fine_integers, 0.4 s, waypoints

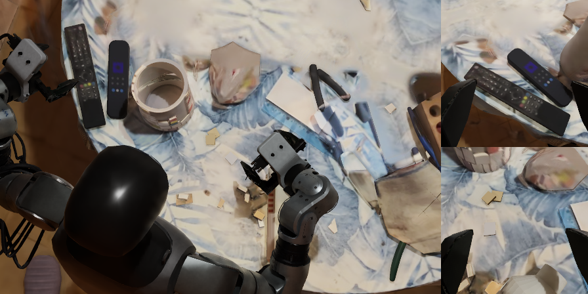R 259 -121 95, 28 72 -64, 93 -36 1, 82. L 223 281 164, 74 -30 -60, -37 -93 1, 82. Camera 31 -146 1291, 16 8 -98, 44 -90 0
25901,-12067,9508,-20462,-14035,-9642,8180,22305,28055,16354,26125,-5012,13103,8180

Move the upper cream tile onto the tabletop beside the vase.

25660,-5171,6104,-17487,-19693,-7350,8180,22305,28055,16355,26125,-5012,13104,8180
